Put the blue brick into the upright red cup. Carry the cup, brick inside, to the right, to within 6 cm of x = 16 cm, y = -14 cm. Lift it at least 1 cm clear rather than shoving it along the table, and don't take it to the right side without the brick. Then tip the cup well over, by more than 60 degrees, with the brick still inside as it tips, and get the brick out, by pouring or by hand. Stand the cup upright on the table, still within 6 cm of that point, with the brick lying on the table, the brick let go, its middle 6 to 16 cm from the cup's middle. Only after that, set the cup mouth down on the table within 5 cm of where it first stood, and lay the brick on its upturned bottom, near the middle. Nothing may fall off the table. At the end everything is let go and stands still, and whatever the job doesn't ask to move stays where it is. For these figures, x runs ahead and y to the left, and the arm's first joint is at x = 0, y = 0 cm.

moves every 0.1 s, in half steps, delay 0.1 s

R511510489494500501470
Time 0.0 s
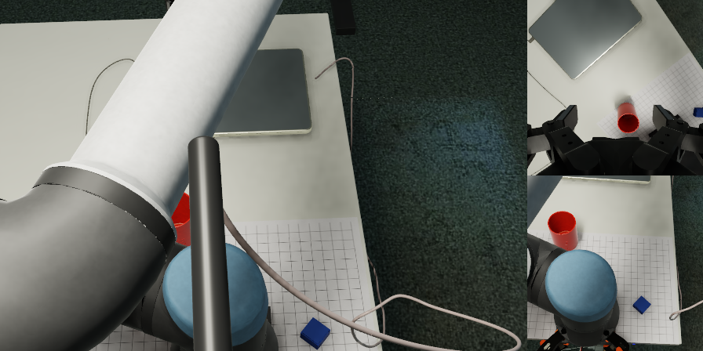C554 R480652416498600502580502440085

R522518478488500501470
R548544450477500510473
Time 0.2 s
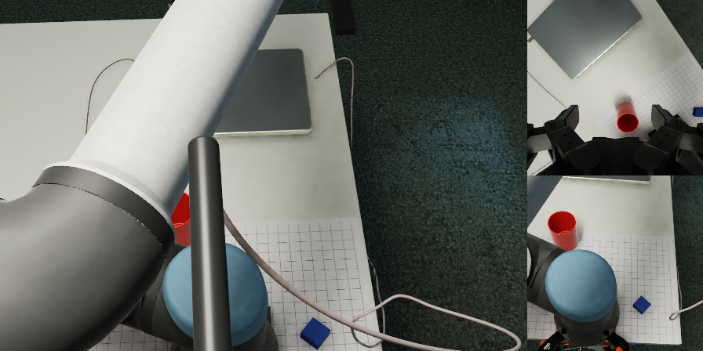C554 R481652415498600500580502440074

R566564429470500520489
R586586405461502529500
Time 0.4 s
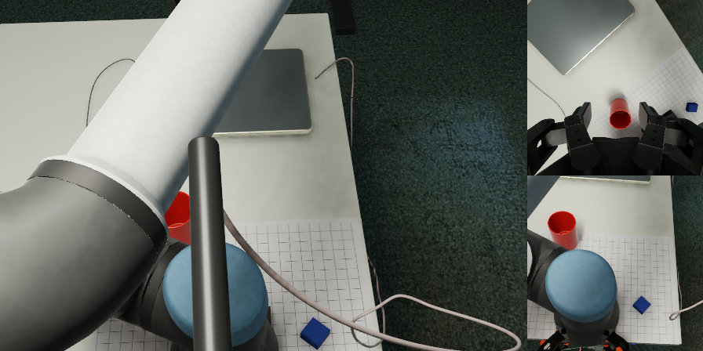C554 R486656411495600493580500440055

R591592399459502529500
R593598393459502531500
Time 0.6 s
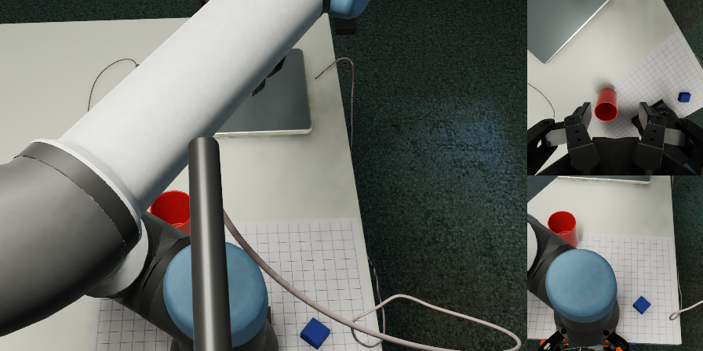C554 R494663403487597482580500440055

R591598393459500531500
R587598393461500531500
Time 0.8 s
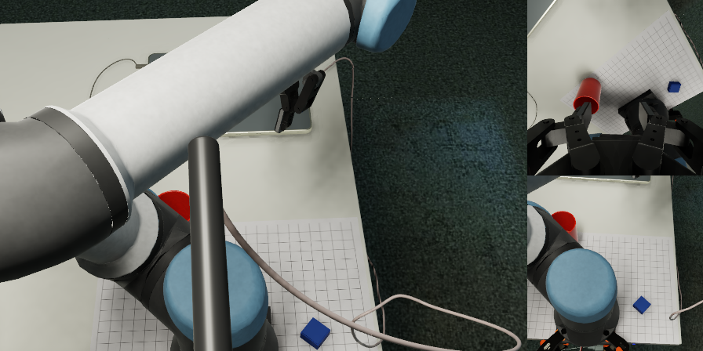C554 R502672393478593470579499439055

R583600392461500531500
R577604392463502531500
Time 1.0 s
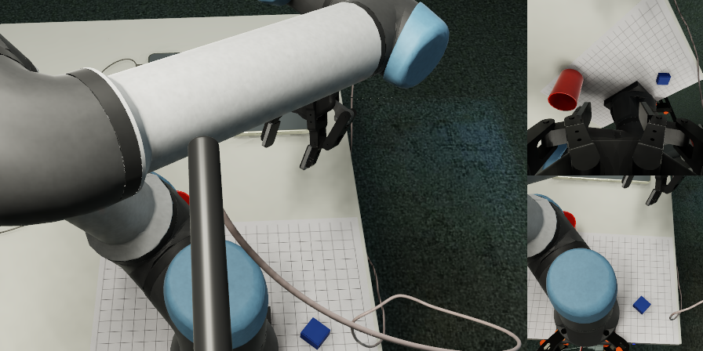C554 R510680384470586459580499439055

R573608392461502531500
R565612391466500527500
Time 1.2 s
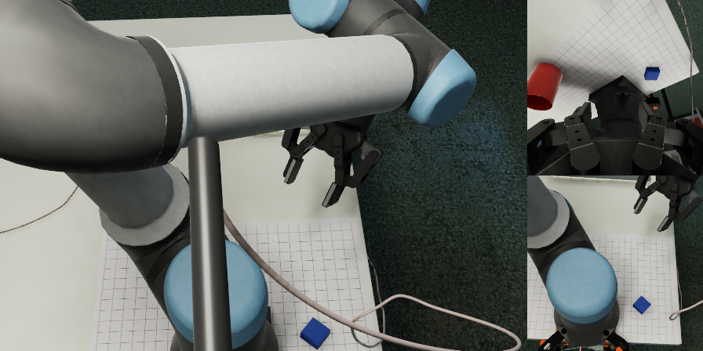C554 R518689375462578450579500439055

R557616390468500527500
R534608404476500522500
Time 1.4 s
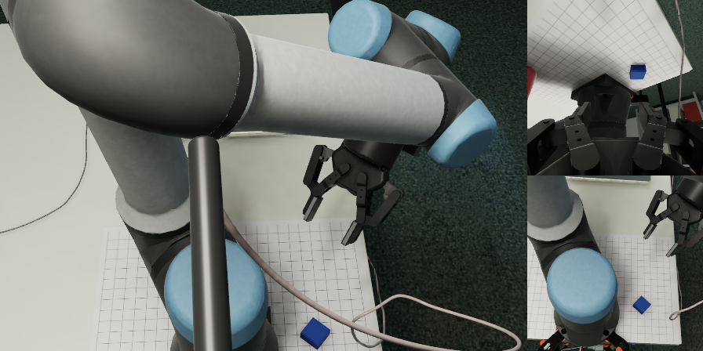C554 R524699365456569442579499439055

R517600417481502516500
R496572446489500509500
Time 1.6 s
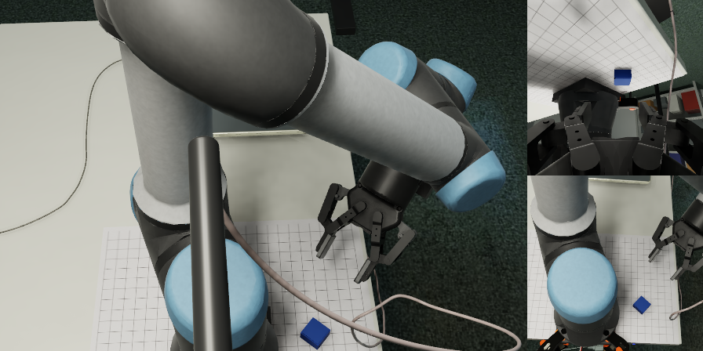C554 R528709357452561438579500439055

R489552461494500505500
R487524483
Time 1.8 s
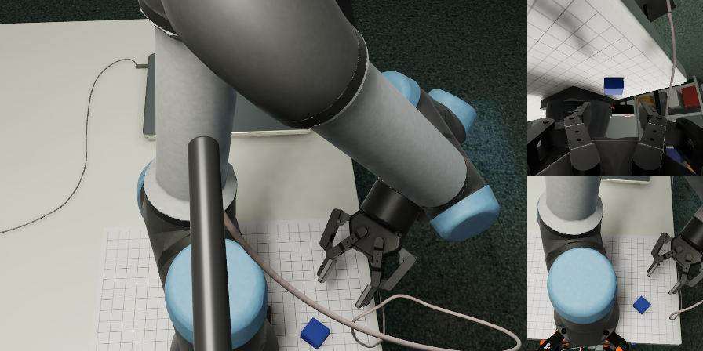C554 R528715352450558436579500439055

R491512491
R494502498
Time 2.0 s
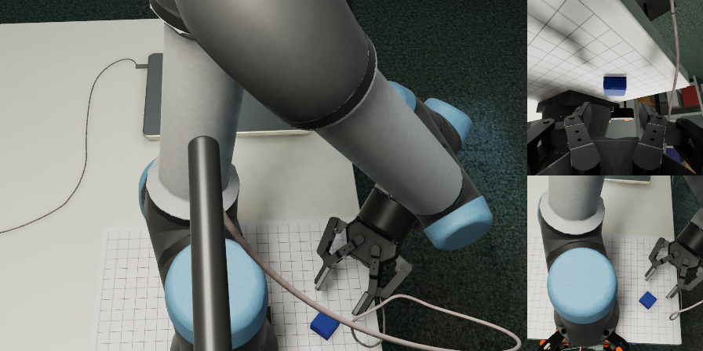C554 R527717351450558435579500439055

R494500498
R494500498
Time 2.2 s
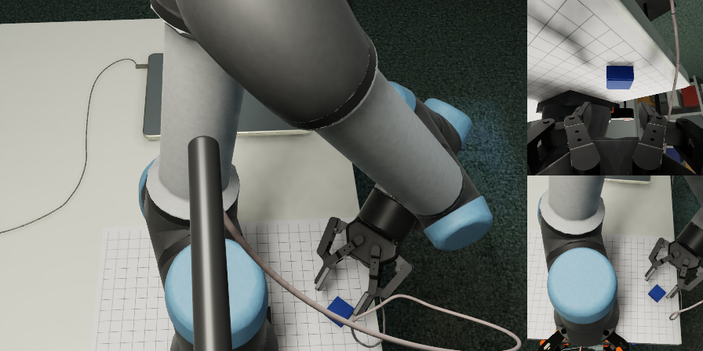C554 R527717351450558435579500439055

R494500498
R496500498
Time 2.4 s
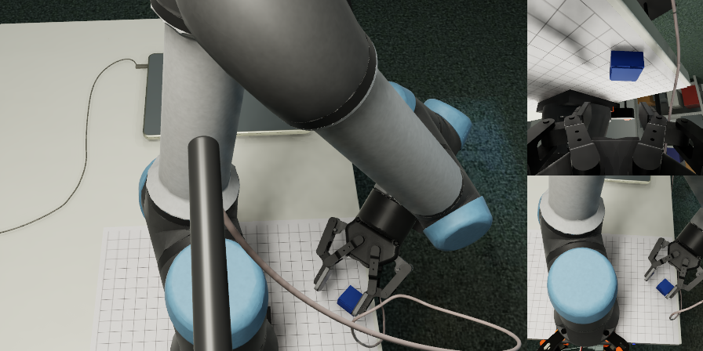C554 R527717351450558435579500439055

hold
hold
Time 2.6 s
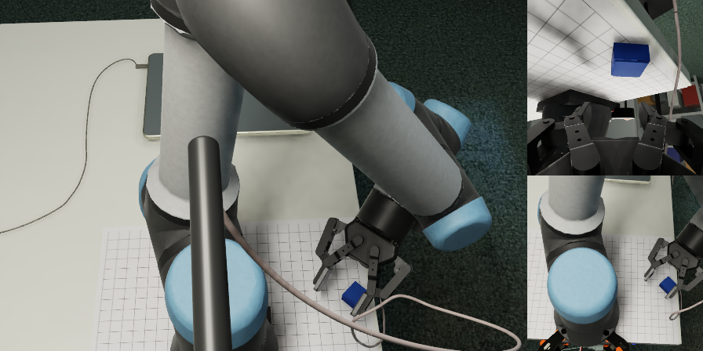C554 R527717350450557435579500439055

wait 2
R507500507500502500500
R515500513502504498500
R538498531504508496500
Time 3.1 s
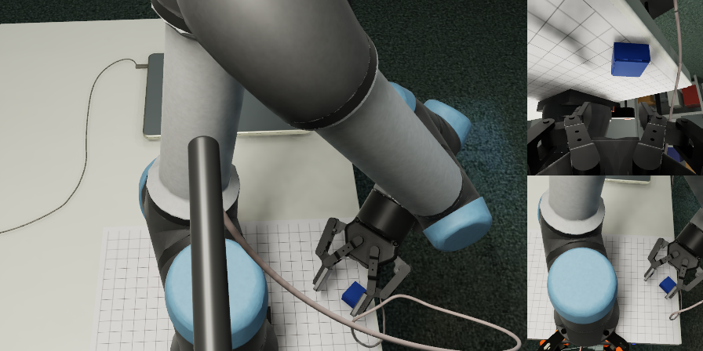C554 R527717351449557436579500438055

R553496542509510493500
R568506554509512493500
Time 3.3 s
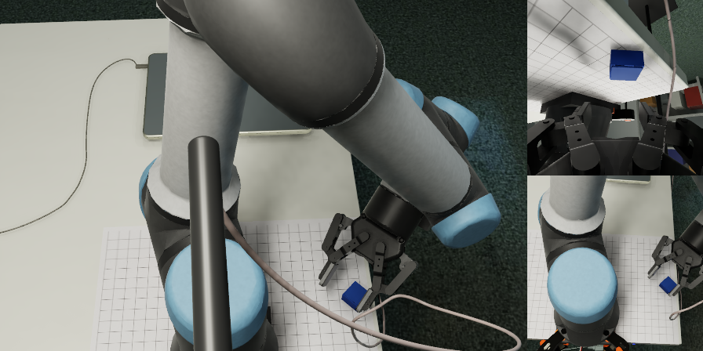C554 R530717353449559438577500437055

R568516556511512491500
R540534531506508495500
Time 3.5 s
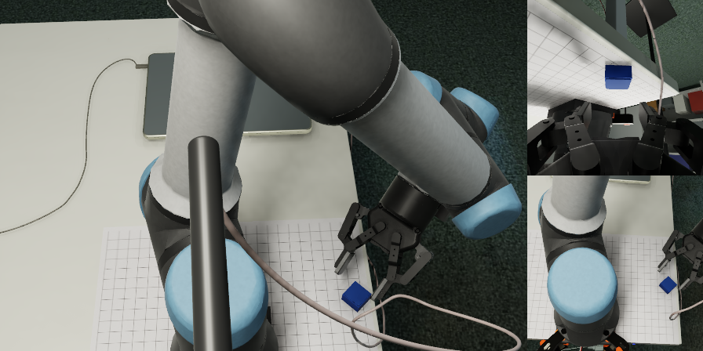C554 R536717358448562441575500434055

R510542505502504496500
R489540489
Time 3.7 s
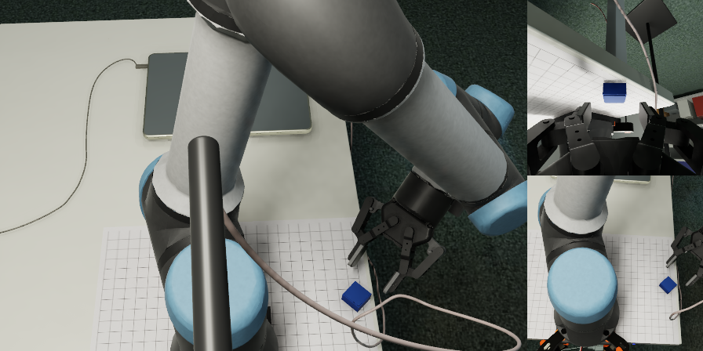C554 R539720361448564444573500432055

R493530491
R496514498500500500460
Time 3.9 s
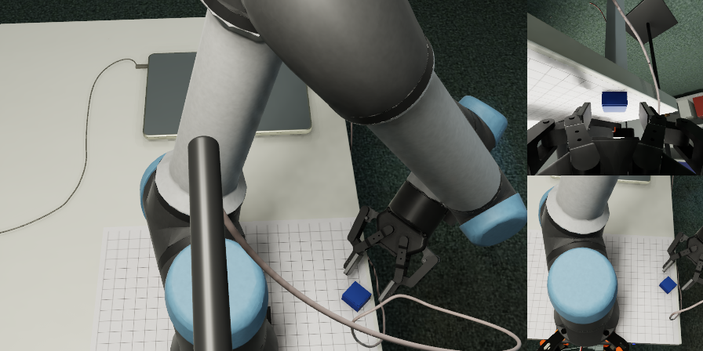C554 R538724360448564444573500432055

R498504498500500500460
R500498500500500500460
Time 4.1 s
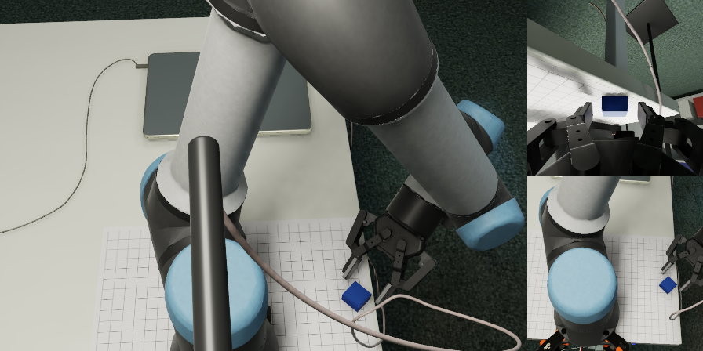C554 R538725359447564444573500432044

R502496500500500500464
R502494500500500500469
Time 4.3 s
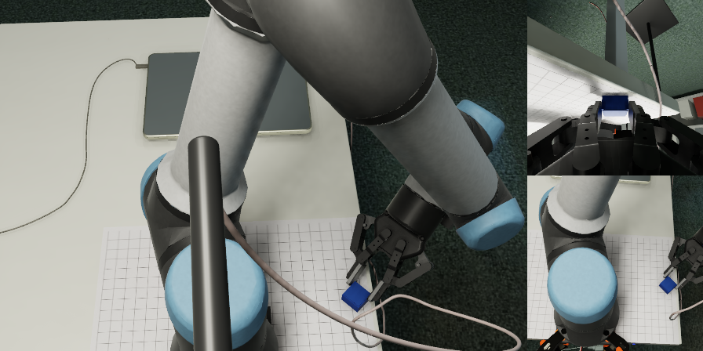C554 R538725359447564444573500432031

R502494502500500498469
R504496502500500498469
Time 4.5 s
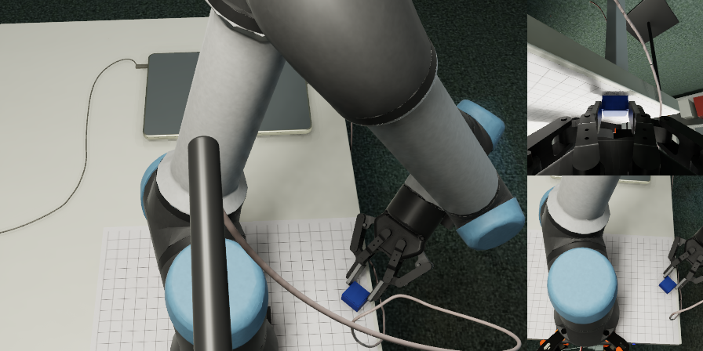C554 R538725359447564444573500432031

R504498502
hold
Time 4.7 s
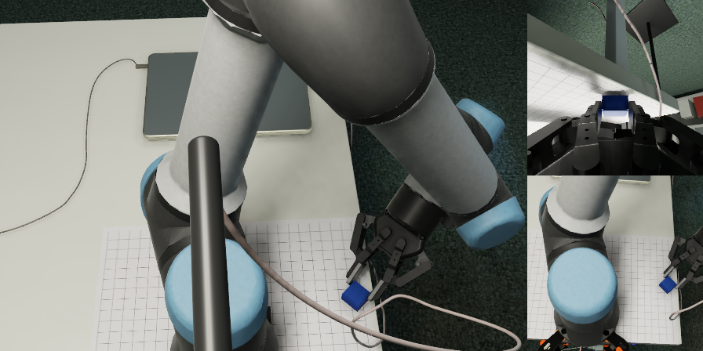C554 R538724359447564444573500432031

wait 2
R504484504
R505468506
R502428520502498498490
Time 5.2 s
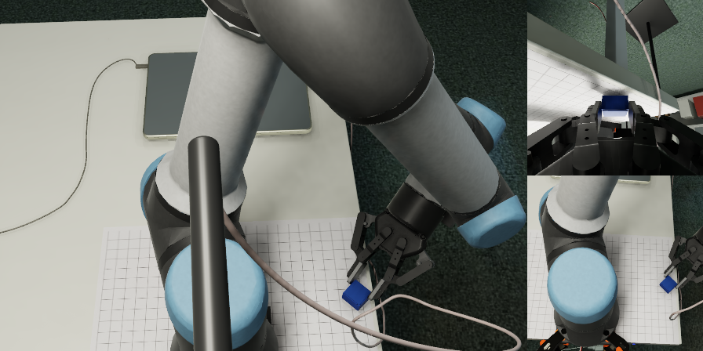C554 R538723359447564444573500432031

R499400532504494496490
R471382556508484495490
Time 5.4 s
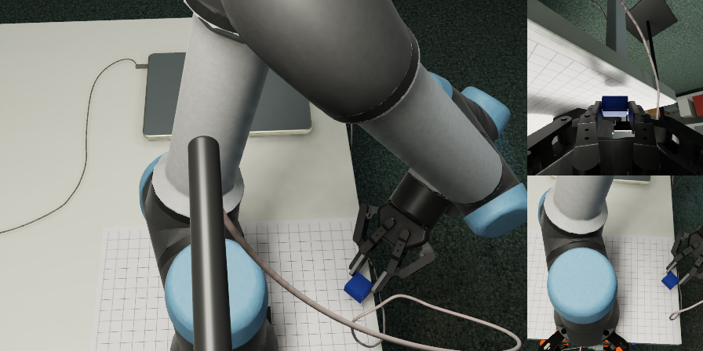C554 R538717361448564444574500432031

R446386568511474491490
R407412581513464489490
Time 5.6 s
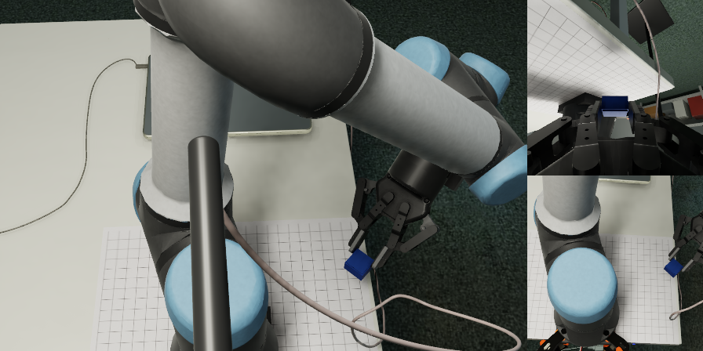C554 R536706366452566443577501436031

R391436583515460487490
R369462576519458490490
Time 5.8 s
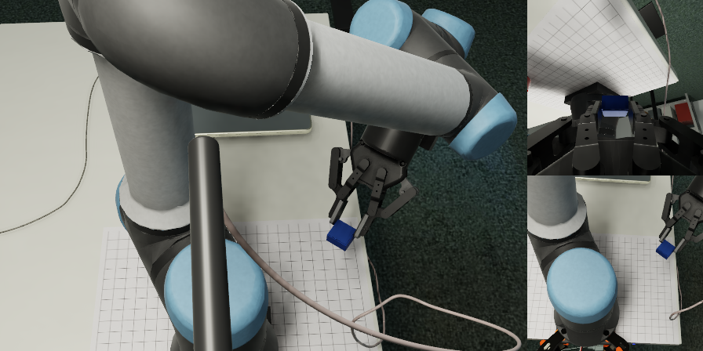C554 R527698373461570440584500445031

R362468567521458492490
R352478546521456494490
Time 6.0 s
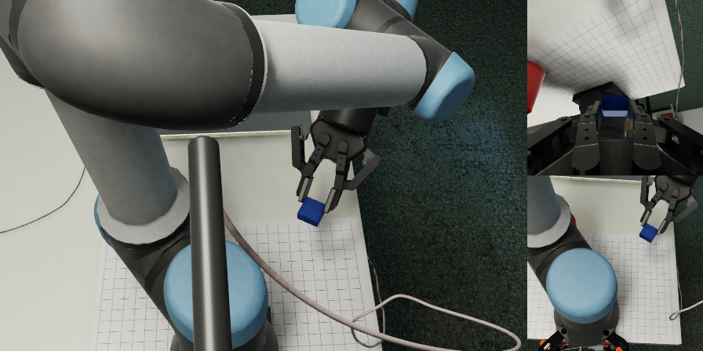C554 R516695380472575440590500457031

R347482533521456494490
R343492511521456494490
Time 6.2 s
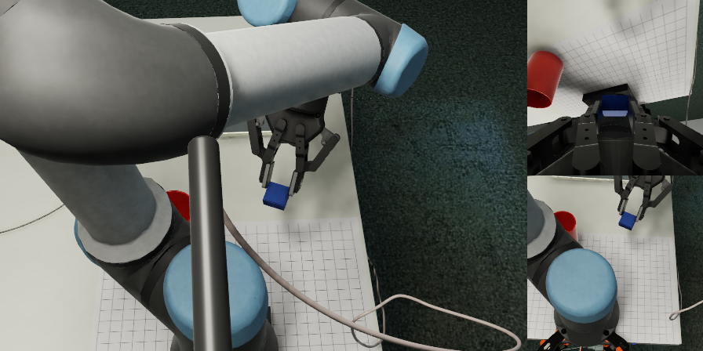C554 R503693384481579442595500470031

R341496503520458496490
R358508492518462497490
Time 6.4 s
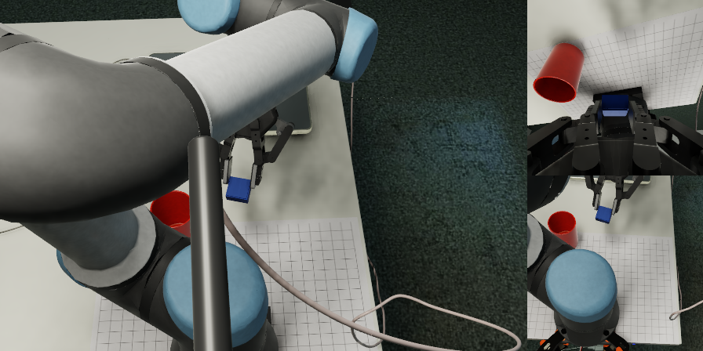C554 R489692385491583446599500483031

R374516492516466499490
R418526491510478499490
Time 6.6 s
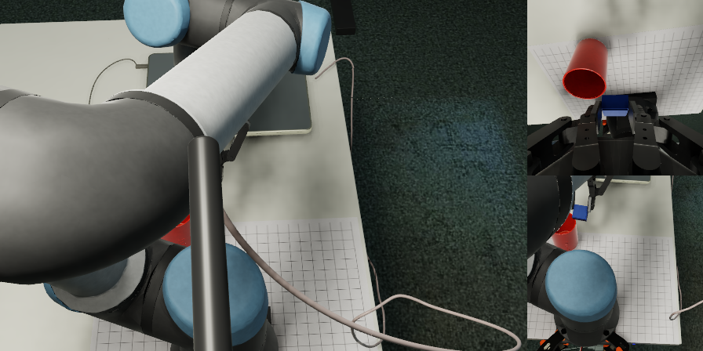C554 R476692385497586450600500495031

R450530494506488500490
R484520497
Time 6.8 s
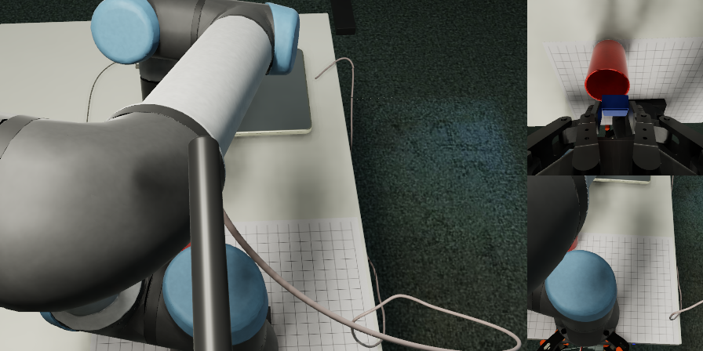C554 R469695384501588453600500502031

R492510497
hold
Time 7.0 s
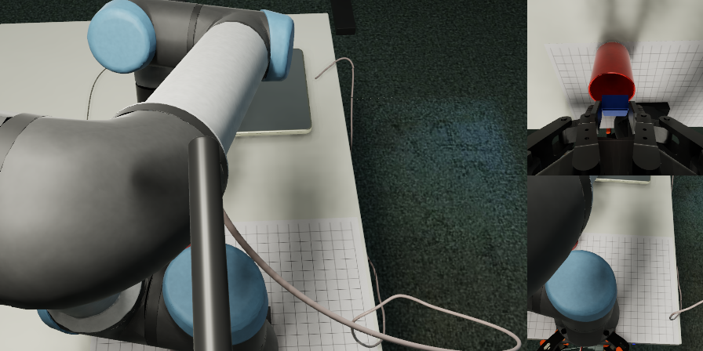C554 R468696384501588453600500503031

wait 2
R496508498
R494514498
R492526497
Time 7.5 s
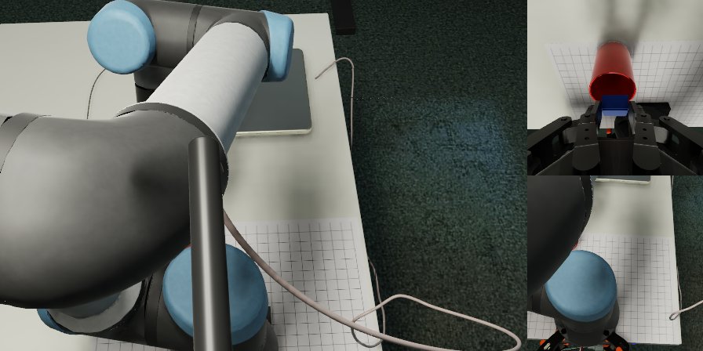C554 R467697384501588453600500503031

R494534498
R496532498
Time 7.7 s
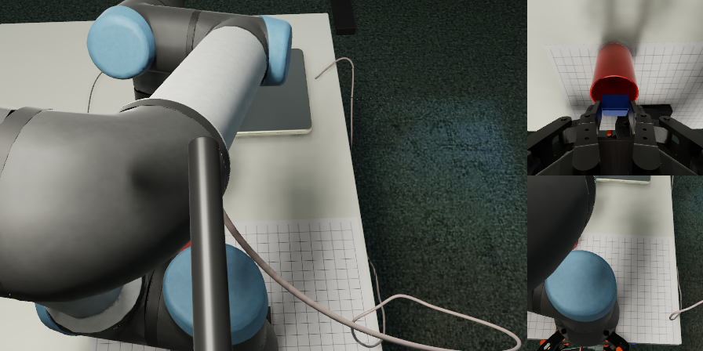C554 R467699384501588453600500503031

R498526498
R498512500500500500514
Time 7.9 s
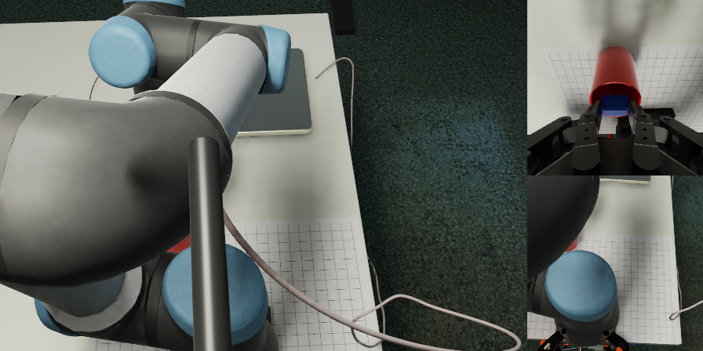C554 R467702383501588453600500503031

R500506500500500500514
R500500500500500500514
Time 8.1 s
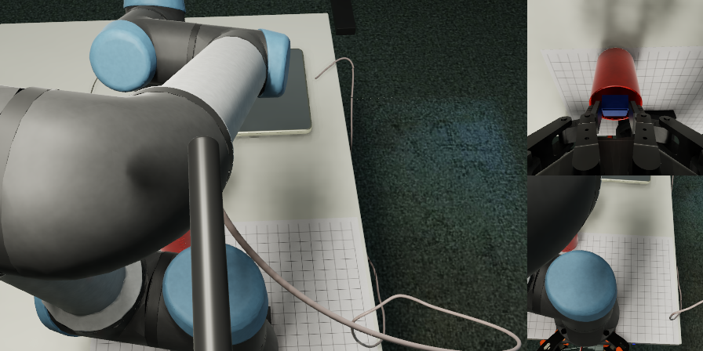C554 R467703383501588453600500503034

R500500500500500500507
hold
